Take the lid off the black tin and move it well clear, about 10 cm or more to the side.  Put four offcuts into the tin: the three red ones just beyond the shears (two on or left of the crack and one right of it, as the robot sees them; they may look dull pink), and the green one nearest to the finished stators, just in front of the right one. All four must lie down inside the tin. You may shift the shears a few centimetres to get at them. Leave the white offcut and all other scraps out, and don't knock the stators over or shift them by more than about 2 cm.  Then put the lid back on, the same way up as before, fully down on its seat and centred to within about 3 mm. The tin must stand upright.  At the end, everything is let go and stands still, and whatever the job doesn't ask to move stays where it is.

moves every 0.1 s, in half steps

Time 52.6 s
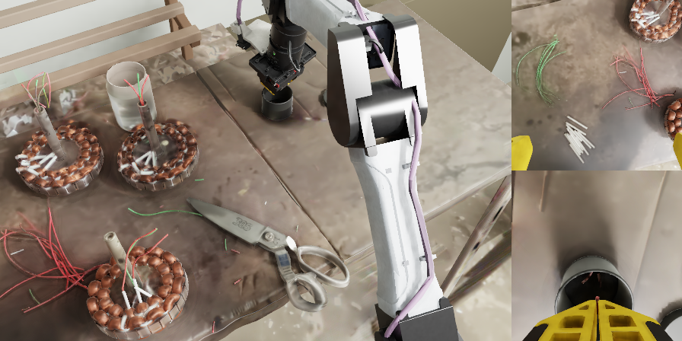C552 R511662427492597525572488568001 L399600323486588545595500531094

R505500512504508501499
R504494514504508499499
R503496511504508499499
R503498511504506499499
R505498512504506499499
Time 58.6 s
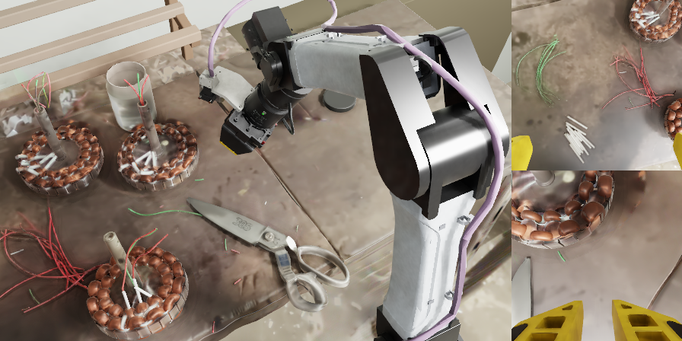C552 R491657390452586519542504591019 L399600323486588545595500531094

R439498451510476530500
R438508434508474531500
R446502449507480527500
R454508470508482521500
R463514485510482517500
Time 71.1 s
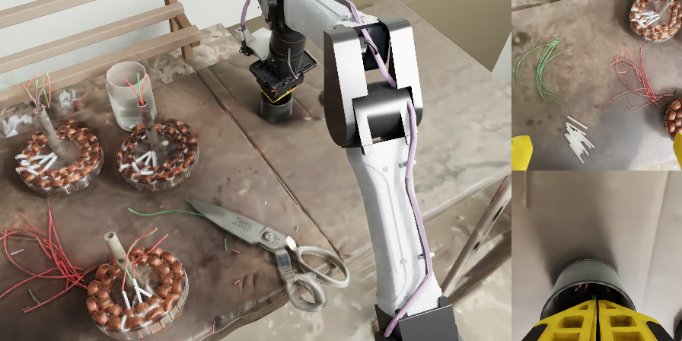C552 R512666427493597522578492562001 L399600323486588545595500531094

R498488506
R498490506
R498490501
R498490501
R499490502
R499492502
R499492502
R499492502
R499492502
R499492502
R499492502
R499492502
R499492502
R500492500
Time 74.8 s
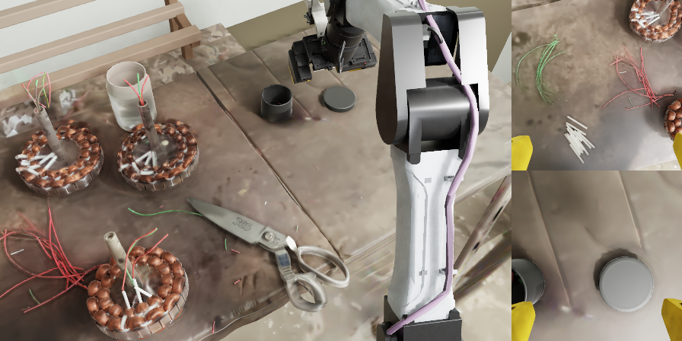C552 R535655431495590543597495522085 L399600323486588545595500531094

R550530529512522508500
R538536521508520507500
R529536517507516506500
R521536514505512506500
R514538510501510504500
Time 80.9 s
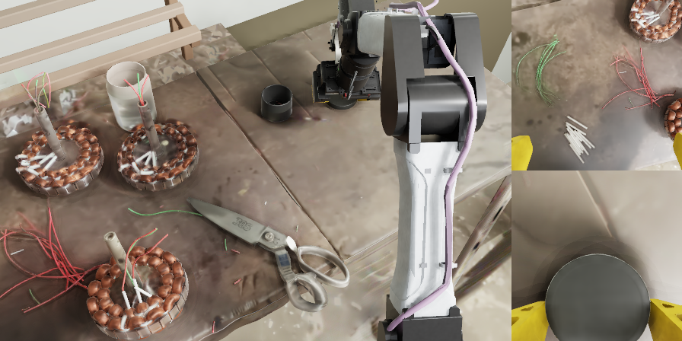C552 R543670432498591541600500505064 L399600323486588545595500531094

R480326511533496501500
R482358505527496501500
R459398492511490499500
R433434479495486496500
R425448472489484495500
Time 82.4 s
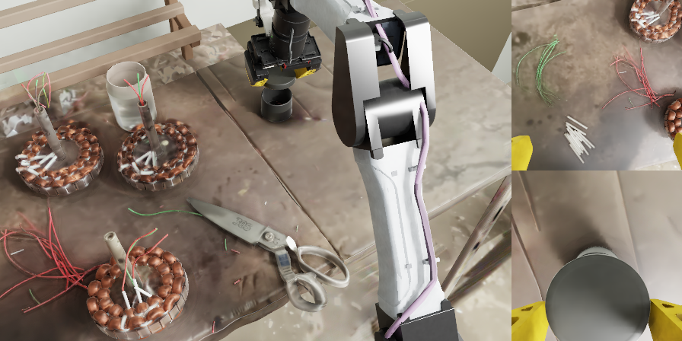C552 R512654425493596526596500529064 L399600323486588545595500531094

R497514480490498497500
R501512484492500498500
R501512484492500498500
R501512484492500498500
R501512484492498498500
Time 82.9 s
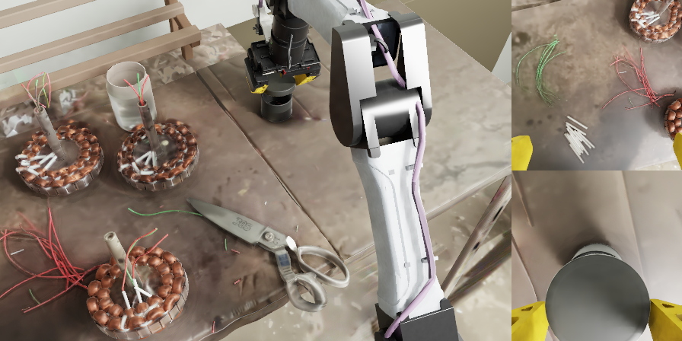C552 R512658424493597523596500529064 L399600323486588545595500531094

R501514484492498498500
R501510484494498498500
R502504486
R500500485
R501496488
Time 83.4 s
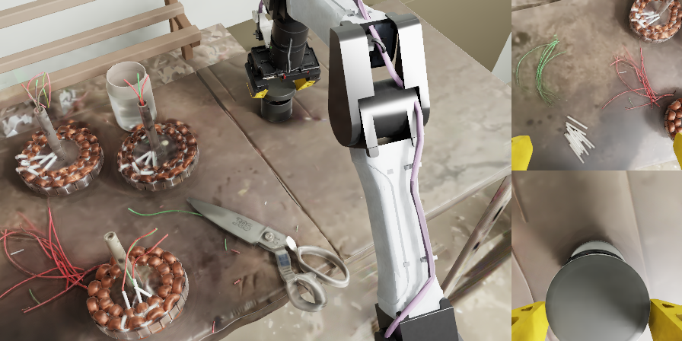C552 R513660424494598521596500529064 L399600323486588545595500531094

R499496487
R499496487
R498492491
R497488495
R499486498
R499486498
R500486500
R500486500
R500486500
R500486500
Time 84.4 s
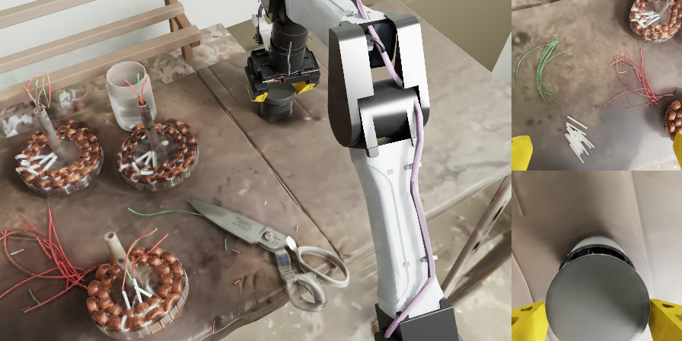C552 R513661423494598519596500529064 L399600323486588545595500531094

R500488500
R500492500
hold
hold
R500504500
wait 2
R501504498
R502504494
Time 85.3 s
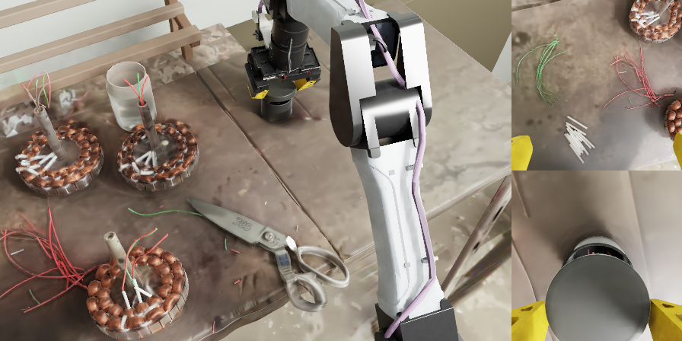C552 R513660422494598520596500529064 L399600323486588545595500531094

R502504492
R502500492
R501494498
R499490504
R498490508
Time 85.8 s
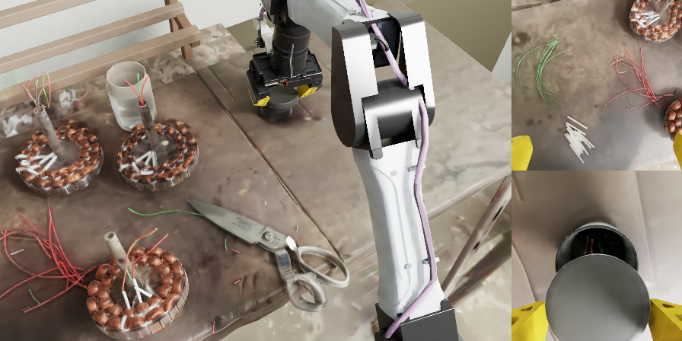C552 R513661420495598517596500529064 L399600323486588545595500531094

R497492510
R497492510
R498494508
R498494506
R499494504
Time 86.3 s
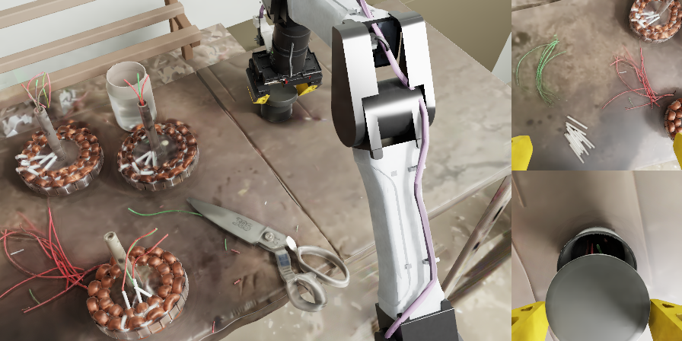C552 R513660421494598519596500529064 L399600323486588545595500531094

hold
hold
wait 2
R497498512504500501500
R494496521510500503500
R492492529513500504500
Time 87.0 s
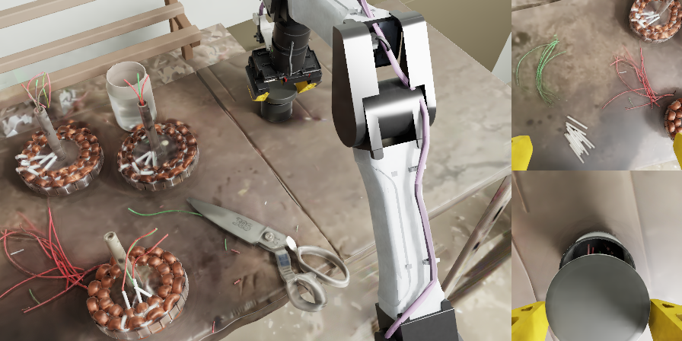C552 R513660422494597522596500529064 L399600323486588545595500531094

R493494525512500503500
R493494523510500503500
R494494521510500503500
R493494523510500503500
R493494525512500503500
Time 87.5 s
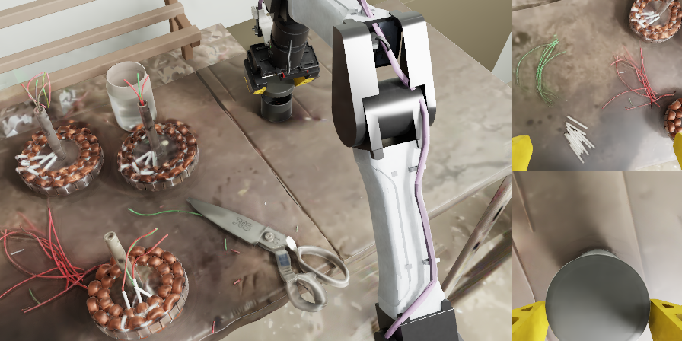C552 R512659425492596527596500529064 L399600323486588545595500531094

R493492525512500503500
R493494523510500503500
R496496515506500502500
R497498512
R497498510
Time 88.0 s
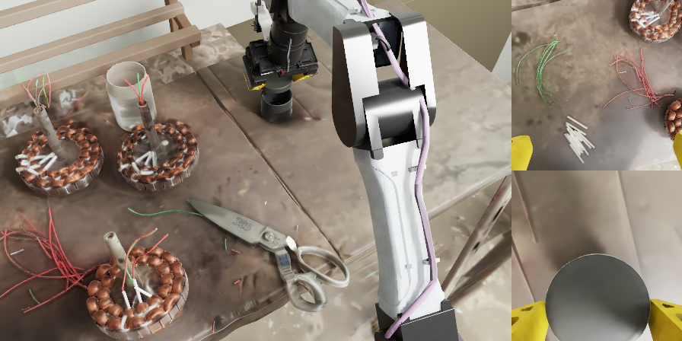C552 R511658427491595530596500529064 L399600323486588545595500531094

R497498510
R497498510
R497498510
R498500508
R499506504
R500510500
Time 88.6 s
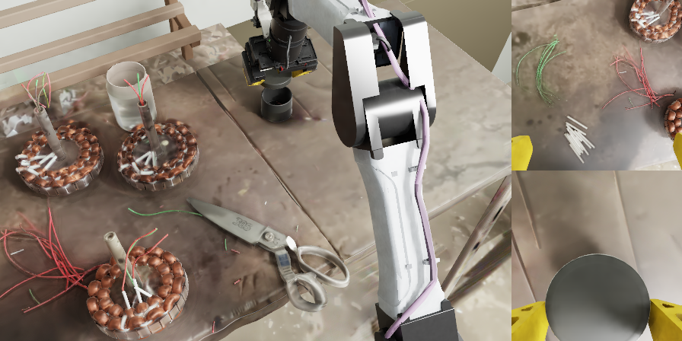C552 R511656429490594532596500529064 L399600323486588545595500531094

R500510500
R501510498
R501510498
R501510498
R501510498
R501510498
R501510498
R501508498
R501506498
hold
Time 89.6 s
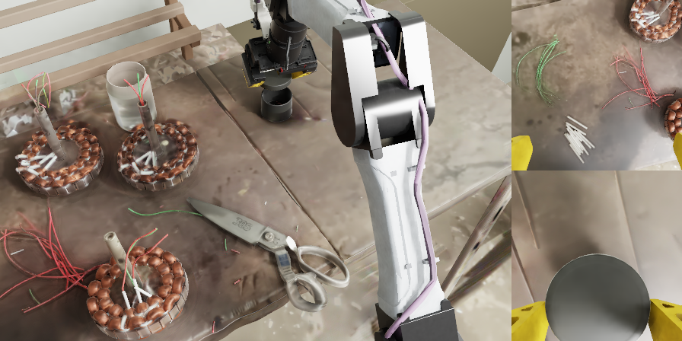C552 R511657429491594532596500529064 L399600323486588545595500531094

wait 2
R503514488496500499509
R507526481492500498500
R509534476488500497500
R509526477490500497500
R507522481492500498500
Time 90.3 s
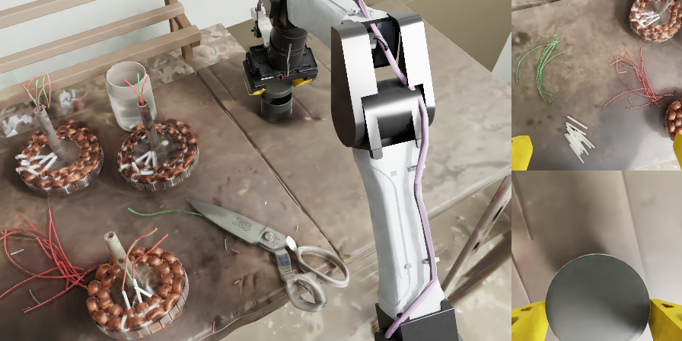C552 R511661426492596528596500529064 L399600323486588545595500531094

R508524479490500497500
R506522481492500498500
R506520481492500498500
R508522479490500497500
R508520479492500498500
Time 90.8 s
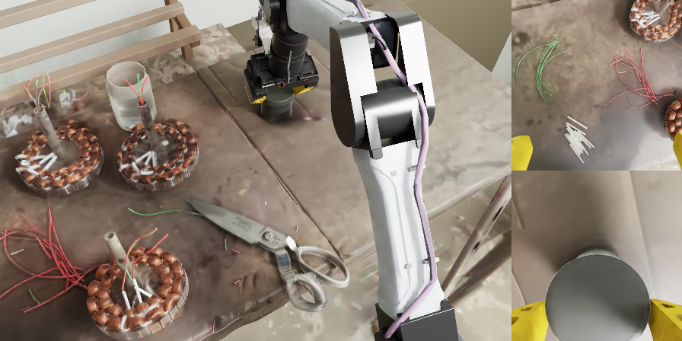C552 R512664424493596525596500529065 L399600323486588545595500531094

R507518483492500498500
R507516483492500498500
R506512485494500498500
R506512485494500498500
R506512485494500498500
R507512483492500498500
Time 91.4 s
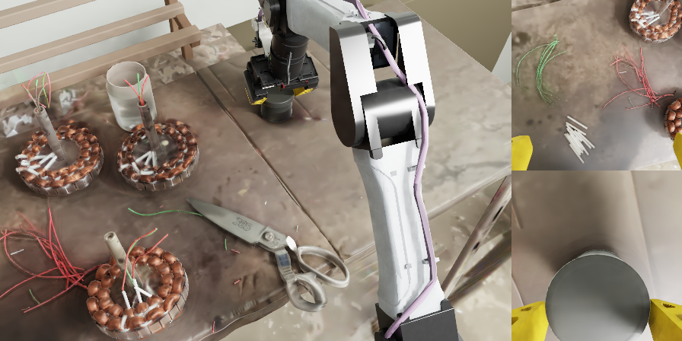C552 R512664424492596526596500529065 L399600323486588545595500531094

R507512483492500498500
R504510485494500498500
R504508485494500498500
R504506487494500498500
R506504487494500498500
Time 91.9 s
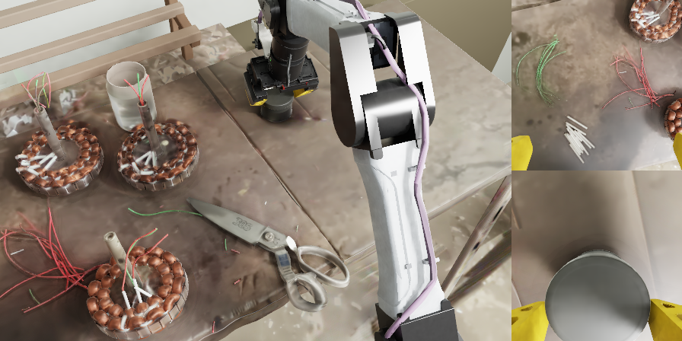C552 R512665424492596526596500530065 L399600323486588545595500531094

R506504487494500498500
R506504487494500498521
R504504487494500498521
R502498494496500499512
R497486512
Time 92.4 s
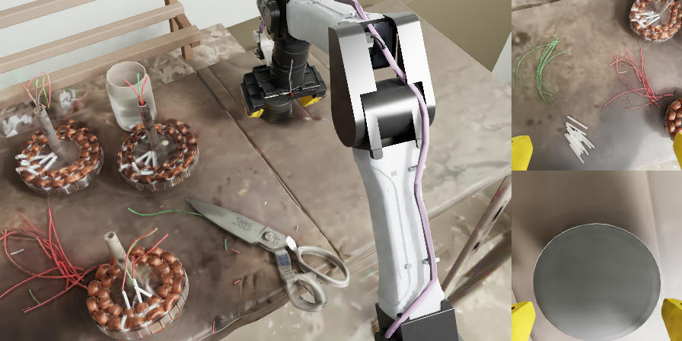C552 R513668420494598519596500530085 L399600323486588545595500531094

R494484519508500502500
R494484521510500503500
R494466519513500504500
R496448515515500504500
R496414515521500506500
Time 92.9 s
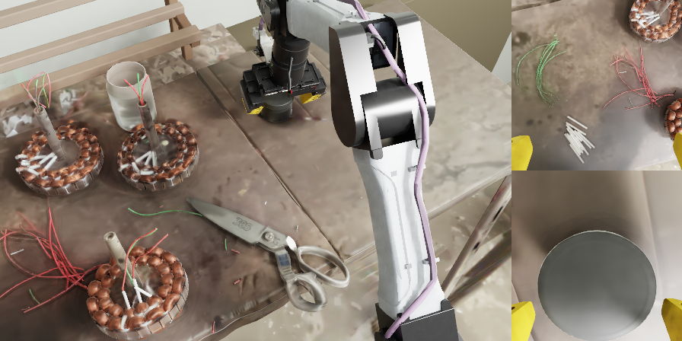C552 R513666421494598521596500530085 L399600323486588545595500531094

R495378517529500508500
R495368517533500509500
R496376515531500509500
R497416512521502506500
R498454508512502503500
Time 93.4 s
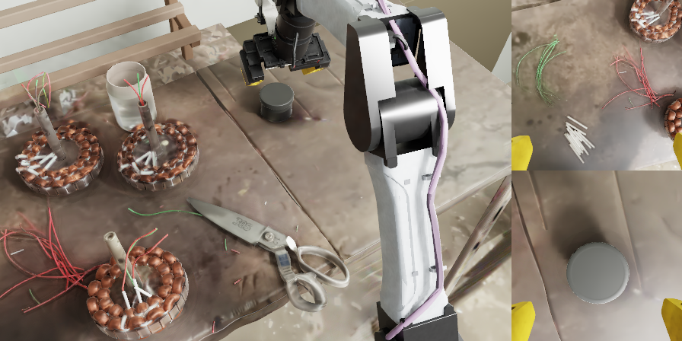C552 R512650423490594533596500530085 L399600323486588545595500531094

R498474508508502502500
R498476506508500502500
R498476506508502502500
R498476506508502502500
R498476506508500502500
R498476506508500502500
R498478506506500502500
R499484504
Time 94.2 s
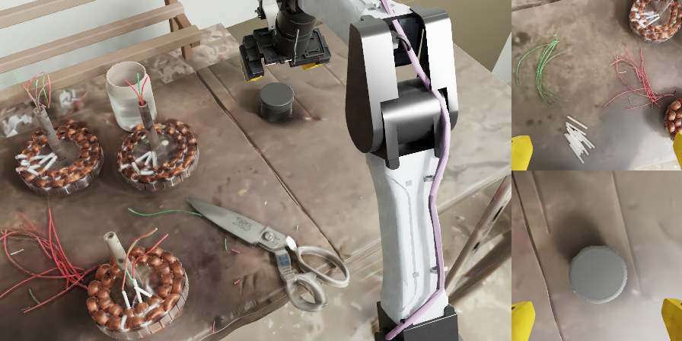C552 R512648423489593535596500530085 L399600323486588545595500531094

R499492504
hold
hold
hold
R501504498
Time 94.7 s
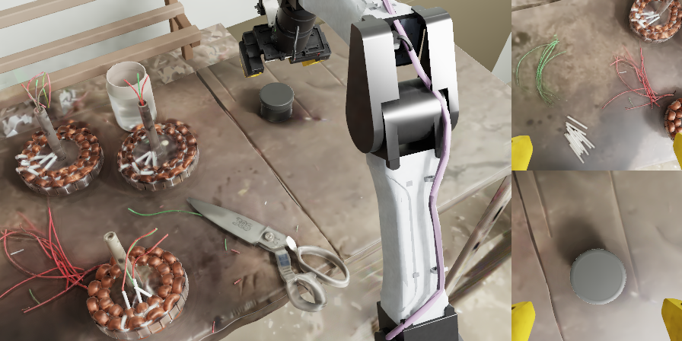C552 R512647424489593536596500530085 L399600323486588545595500531094

R501506498
R501506498
R501506498
R501506498
R501506498
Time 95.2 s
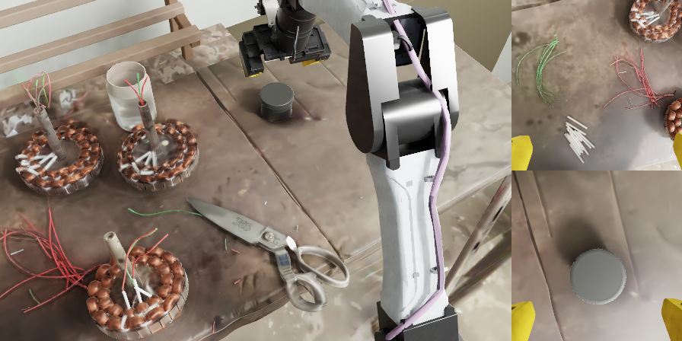C552 R512647424489593536596500530085 L399600323486588545595500531094

R501504498
R501504498
R501504498
R501504498
R501504498
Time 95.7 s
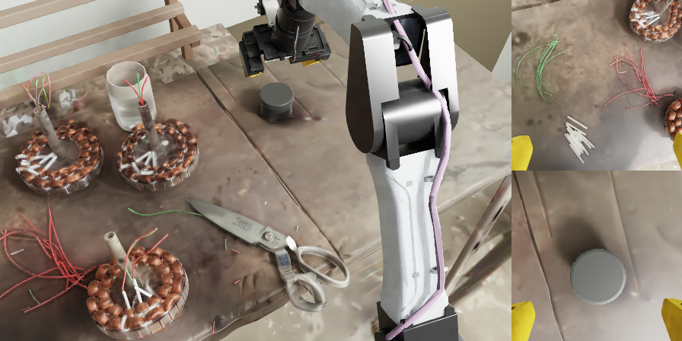C552 R512647424489593536596500530085 L399600323486588545595500531094

R501504498
R501504498
R501504498
R500504500
done
